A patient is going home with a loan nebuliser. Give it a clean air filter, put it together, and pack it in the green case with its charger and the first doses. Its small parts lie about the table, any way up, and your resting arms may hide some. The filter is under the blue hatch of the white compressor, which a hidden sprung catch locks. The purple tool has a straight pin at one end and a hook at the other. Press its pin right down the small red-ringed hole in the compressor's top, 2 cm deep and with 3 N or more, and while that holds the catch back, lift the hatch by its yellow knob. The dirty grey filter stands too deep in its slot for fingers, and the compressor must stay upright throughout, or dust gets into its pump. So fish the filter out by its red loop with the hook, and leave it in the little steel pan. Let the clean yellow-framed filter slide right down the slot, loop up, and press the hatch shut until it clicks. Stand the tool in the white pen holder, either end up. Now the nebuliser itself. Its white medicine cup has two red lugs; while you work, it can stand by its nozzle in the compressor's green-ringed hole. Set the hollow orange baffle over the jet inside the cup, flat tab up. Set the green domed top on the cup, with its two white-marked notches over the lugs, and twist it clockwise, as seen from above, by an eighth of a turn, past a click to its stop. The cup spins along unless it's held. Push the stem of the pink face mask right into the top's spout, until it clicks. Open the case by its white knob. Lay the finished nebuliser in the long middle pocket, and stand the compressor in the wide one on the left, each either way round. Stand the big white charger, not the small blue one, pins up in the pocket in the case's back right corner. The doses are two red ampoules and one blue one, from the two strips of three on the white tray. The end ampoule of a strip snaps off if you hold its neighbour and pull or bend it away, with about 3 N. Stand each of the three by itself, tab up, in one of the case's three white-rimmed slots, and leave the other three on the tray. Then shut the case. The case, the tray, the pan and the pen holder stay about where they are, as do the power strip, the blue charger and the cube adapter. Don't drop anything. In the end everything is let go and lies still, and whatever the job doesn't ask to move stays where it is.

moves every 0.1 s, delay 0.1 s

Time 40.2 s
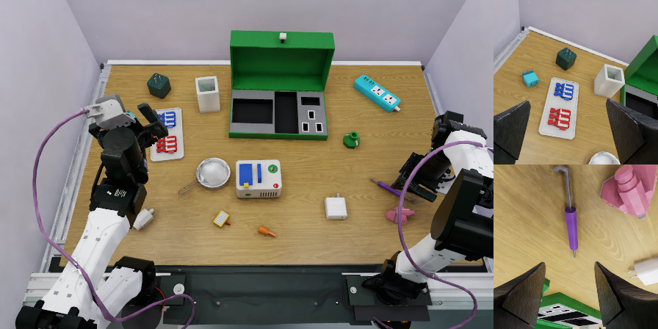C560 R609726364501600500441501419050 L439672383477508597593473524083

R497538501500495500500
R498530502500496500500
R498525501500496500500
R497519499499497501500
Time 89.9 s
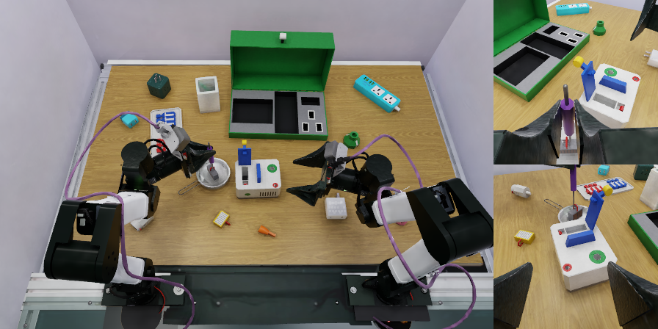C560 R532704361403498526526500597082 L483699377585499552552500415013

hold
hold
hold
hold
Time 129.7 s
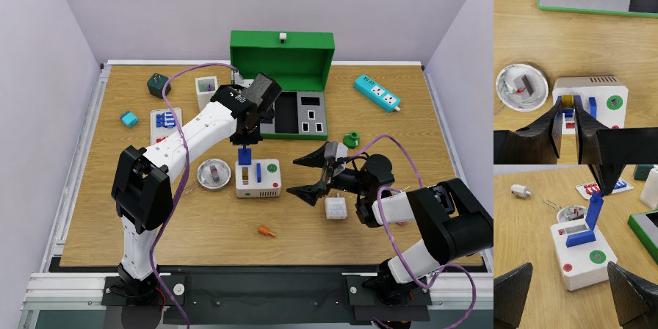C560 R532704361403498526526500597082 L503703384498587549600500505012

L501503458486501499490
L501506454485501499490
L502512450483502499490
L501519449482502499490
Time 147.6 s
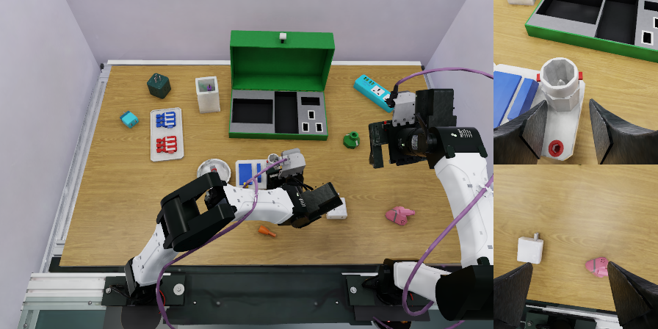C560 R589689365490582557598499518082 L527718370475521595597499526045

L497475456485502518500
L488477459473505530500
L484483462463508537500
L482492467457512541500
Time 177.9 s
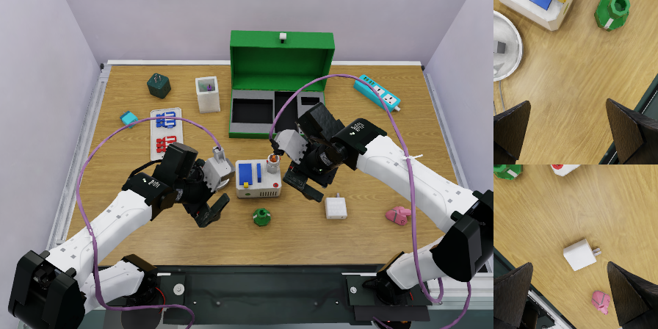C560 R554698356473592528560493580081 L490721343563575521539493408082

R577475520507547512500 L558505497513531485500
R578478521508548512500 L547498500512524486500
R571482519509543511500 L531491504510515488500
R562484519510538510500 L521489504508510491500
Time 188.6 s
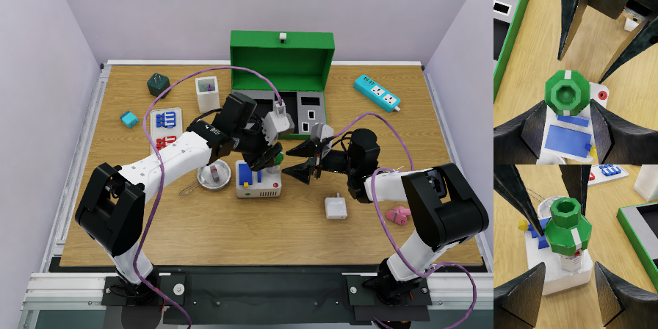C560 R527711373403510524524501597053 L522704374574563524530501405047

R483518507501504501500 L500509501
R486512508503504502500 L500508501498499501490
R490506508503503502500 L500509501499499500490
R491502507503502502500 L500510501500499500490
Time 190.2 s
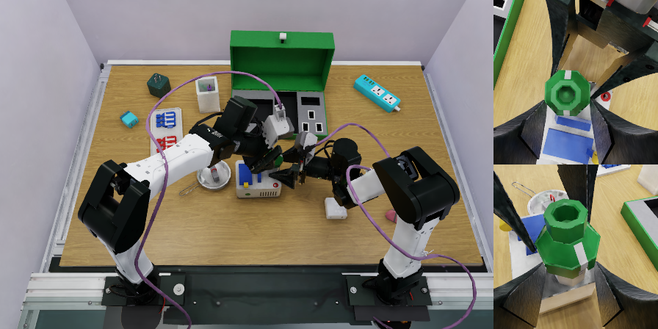C560 R521718375404509528528500596052 L522708375574563524531501405047

L499502500
R500499501500500500492 L499502500
R500499501500500500492 L499502500
R500499500500500500494 L499502500
R500500500 L499502500
L499502500
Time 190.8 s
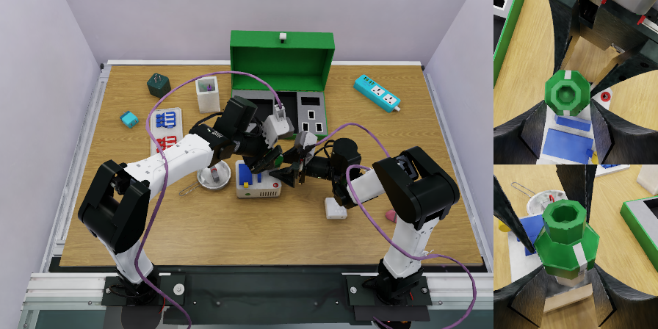C560 R521718375404509528528500596045 L522708375574563524531500405047

L499502500
R500499500500500500460 L499502500
R501500500500500500460 L499502500
R501500500500500500464 L499502500
R500500499500500500464 L499502500
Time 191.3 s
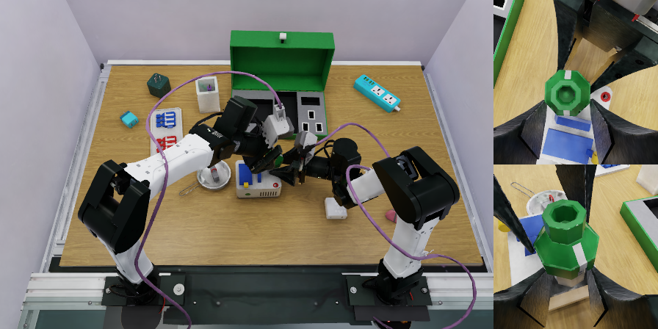C560 R521718375404509528528500596036 L522708375574563524531500405047

R500499499500500500464 L499502500
R500500499 L499502500
R501500499
R500500499
R500499499
L499502500500505500490
L499502500500509501490
L499502500501517501490
L500502500501524501490
L500503500501531502490
L500503499502535501490
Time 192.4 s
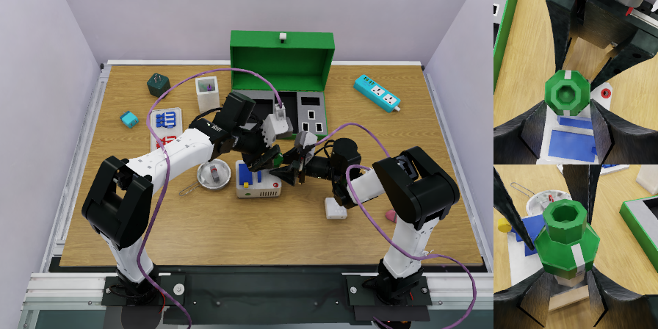C560 R521718375404509528528500596036 L522708375577563511515499401047

L500503499502537501490
L499503498503538501490
L499503497503539500490
L499503497504539500490
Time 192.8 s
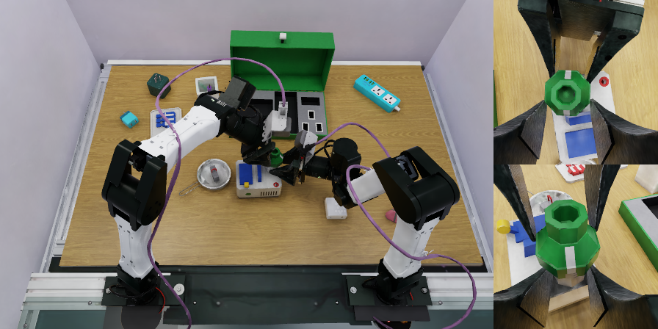C560 R521718376405509529530501595036 L522708376576563484482497402047

L499503496504536499490
L498503496505533499490
L498503496504526499490
L498503496504521499490
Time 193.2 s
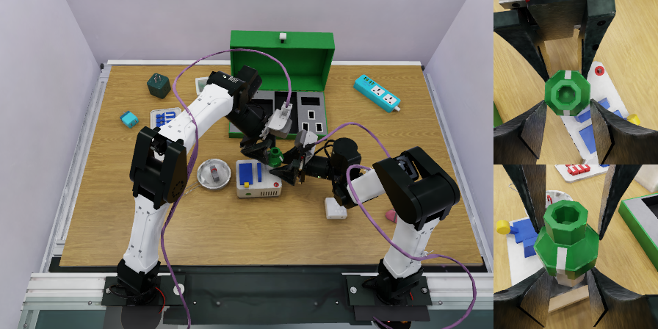C560 R521718376405509529530501596036 L522708376568563462453497412047

L498503497503514499490
L497503497503510499490
L497503498504507499490
L497502499504506499490
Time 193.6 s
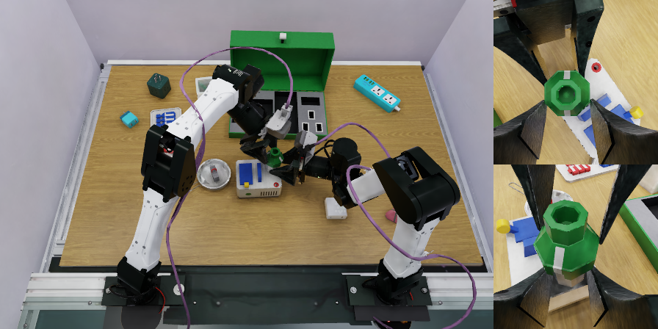C560 R521718376405509529529500596036 L522708376566562458448498415047

L497502500504505499490
L497502500503505500490
L498502500503504500490
L499502500502503500490
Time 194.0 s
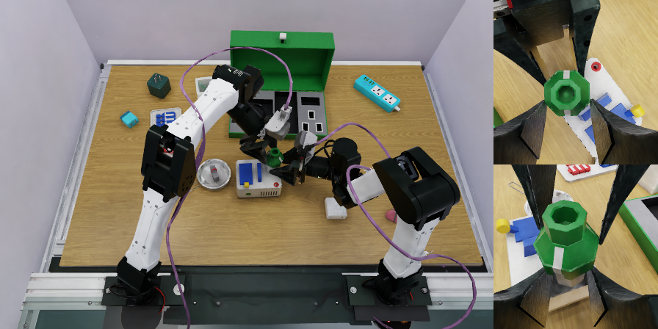C560 R521718376405509529529500596036 L522708376566562457446500416047

L499502501502502500490
L499502501
hold
hold
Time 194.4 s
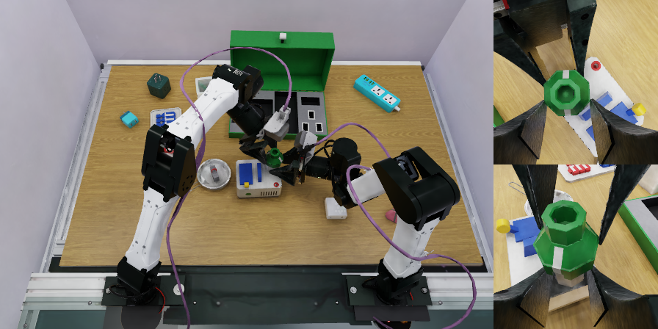C560 R521718376405509529529499596036 L522708376565562457444501417047

hold
hold
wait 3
R500500499500500500524 L499501501500500501524
R500500499500500500524 L499501501500500501524
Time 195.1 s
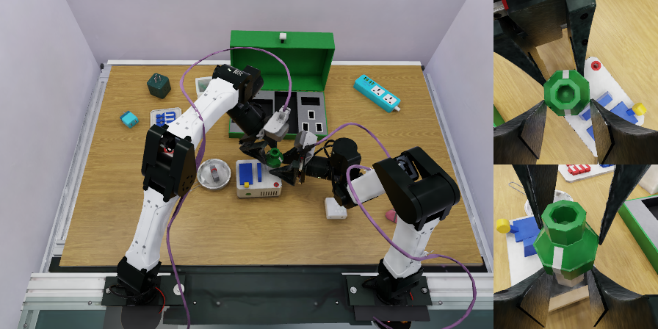C560 R521718376405509529529499596036 L522708376565562457444502417047

R500500499500500500523 L499501501500500501523
R501501503 L503490498498498498500
R501500506 L505479496499497495500
R501500506 L505479496499497495500
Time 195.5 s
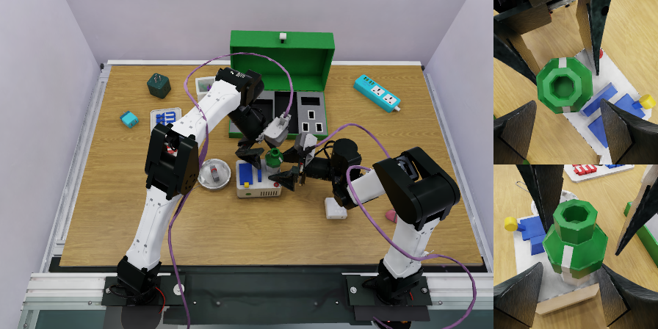C560 R521718374404509526526500597059 L520714377561566456442499419070

R501500506 L505480496499497495500
R508492504500503500509 L498474500499497496513
R515484503500503500509 L491470504500497496513
R523475499500502500518 L476472501499489502509
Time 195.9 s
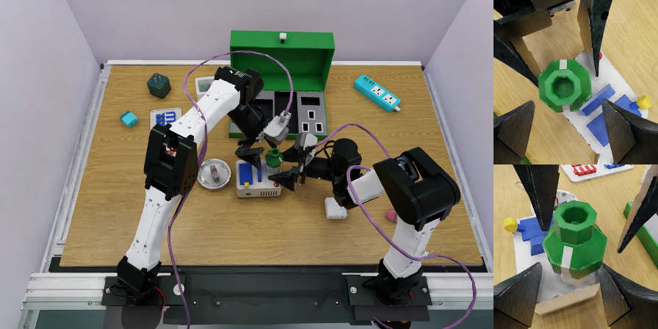C560 R521716374404508527527499596067 L521710377562566458443501418082

R529471497499502499512 L460478496498480509500
R532474492497501498509 L446482490497470515500
R531479488495499497500 L441484493500463518500
R536496484493505491500 L439488498501458519500
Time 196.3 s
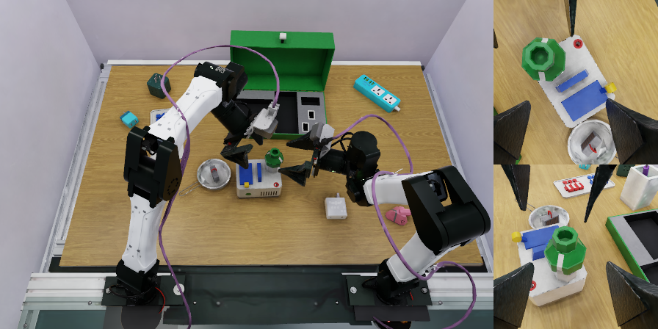C560 R530701374405504531531494595079 L507702372564570469463493408082

R542511482492511486500 L438495501501454520500
R551526478491517477500 L437500504500450519500
R558535480490522471500 L436502504499448518500
R564543481488523463500 L435500504500446515500
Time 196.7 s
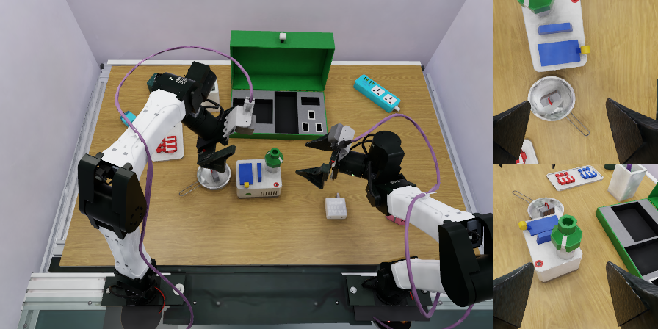C560 R542696368411515543541487590079 L488697368559581496507490401082

R568550479485523458500 L434498504501444513500
R571552477482519453500 L433497503502443510500
R574544477482515451500 L433496503503442508500
R575537475481509448500 L433496503504441506500
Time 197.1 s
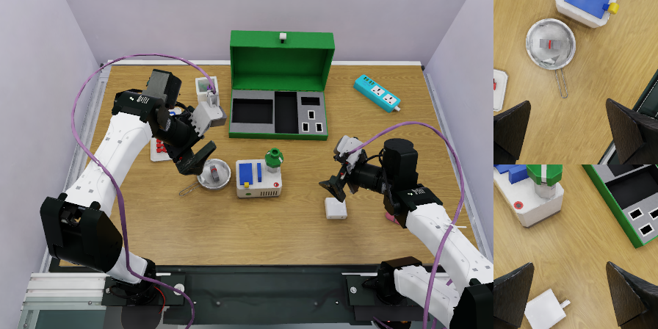C560 R560705363433549556553477582079 L468693365545586525557494418082

R577535471479504447500 L432497502505441504500
R577532468476498447500 L437497503506445502500
R578529467474493447500 L442498504507449501500
R577526466471487449500 L455499507507460501500
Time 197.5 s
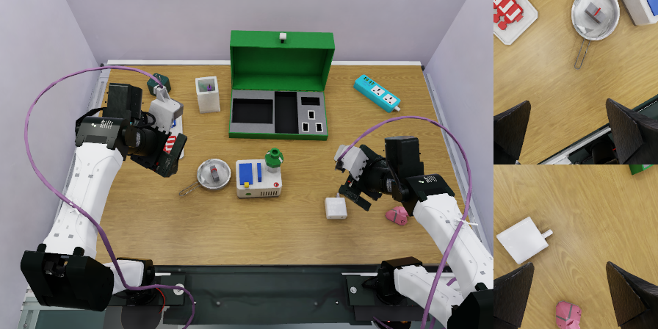C560 R579713357466582547542469585079 L450689362525584548591497458082

R576522465468482450500 L465502509506469501500
R570516467468480456500 L477504512504480502500
R564509470469479462500 L484506513502487502500
R551504476474481471500 L489506513502492503500
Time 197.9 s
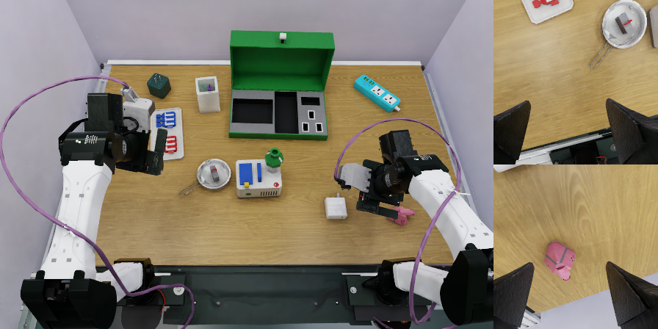C560 R597720349500598518518483597079 L444688361514582555598497479082

R540500481479484478500 L490506513502494503500
R526497487485489486500 L490506513502495503500
R516496491490493491500 L490507512501496504500
R510496493492496495500 L492506511501497503500
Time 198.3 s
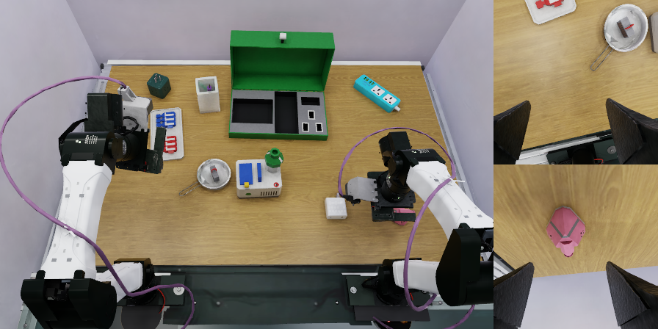C560 R605721346514599506504494600079 L443688362513582556598497482082

R508496494493498497500 L494505509500498502500
R506497494493499498500 L497503506
R506497494494499498500 L499501502
R505497494495500498500
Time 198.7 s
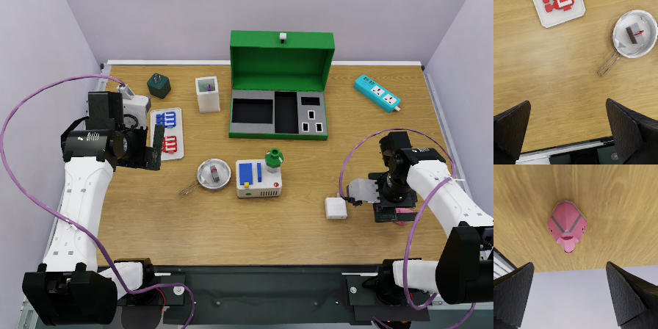C560 R607720346516599503502496600079 L441690365510582557599499484082

R503498495496500498500
R502499496
hold
hold
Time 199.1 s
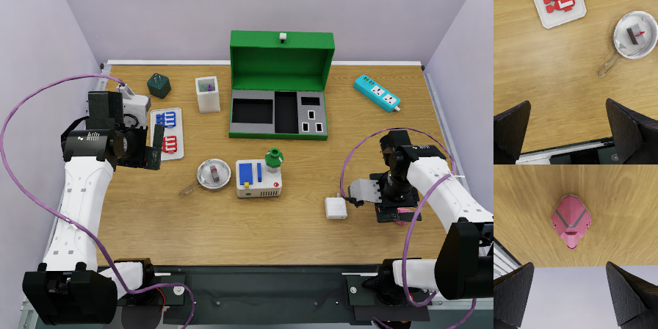C560 R607720345517598500502500600079 L441690365510582557599500484082

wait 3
R501511502
R503521503501500501500
R505534503
R506544501
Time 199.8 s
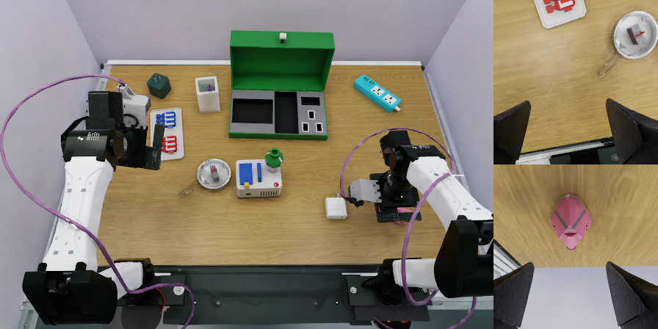C560 R609725345517598499503501600079 L441690365510582557599500484082

R504542502
R503535505503498501500
R502526506504498501500
R502521504504499501500
